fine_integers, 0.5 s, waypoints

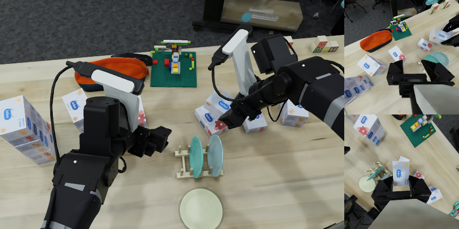R 369 -104 140, 29 34 -89, 74 -67 -2, 57. L 337 125 178, 66 -37 -66, -49 -87 0, 80. Camera 19 90 768, 49 -5 -87, -11 -99 0
36912,-10378,13993,-26268,-11634,-6087,5674,33749,12478,17770,25927,-6843,11788,8004

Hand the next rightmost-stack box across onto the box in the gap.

38996,-12976,10208,-29790,-6196,-4716,4234,36492,15537,13827,29054,2096,13209,8080
